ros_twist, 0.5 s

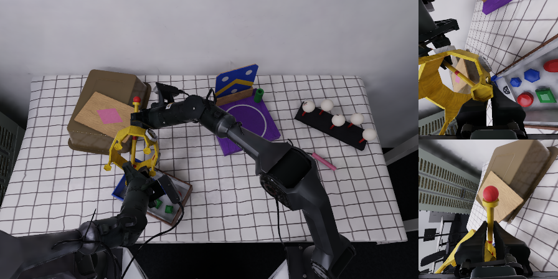R 366 196 166, 13 81 -56, 34 -57 -75, 11. L 233 171 120, 76 5 -65, -58 -39 -71, 5. Camera 0 3 850, 41 -2 -91, -1 -100 1

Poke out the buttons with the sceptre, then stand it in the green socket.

right_twist: {linear: {x: -0.009, y: 0.004, z: -0.005}, angular: {x: -0.01, y: 0.01, z: 0.03}}
right_gripper: {position: 0.000}
left_twist: {linear: {x: 0.000, y: -0.004, z: 0.000}, angular: {x: 0.00, y: 0.00, z: -0.02}}
left_gripper: {position: 0.000}
